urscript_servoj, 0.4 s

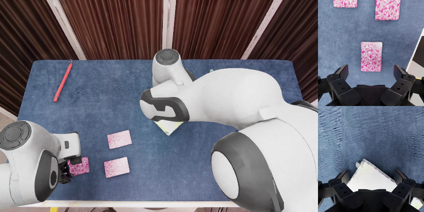R joints 10 39 12 -109 -13 148 -6, 582 -19 7, 1 1 -100, -15 -99 -1, 85. L joints 11 -12 -1 -171 -1 158 39, 315 303 92, 0 0 -100, -96 -26 0, 84. Camera 181 -1 884, 40 0 -91, 1 -100 1
servoj([0.1759, 0.6870, 0.2043, -1.8998, -0.2233, 2.5748, -0.1116]) # right
rq_move(0) # right
servoj([0.1840, -0.2145, -0.0216, -2.9782, -0.0094, 2.7645, 0.6875]) # left
rq_move(2) # left

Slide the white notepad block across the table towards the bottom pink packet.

servoj([0.1798, 0.5709, 0.2032, -2.1006, -0.2244, 2.6489, -0.0613]) # right
rq_move(1) # left
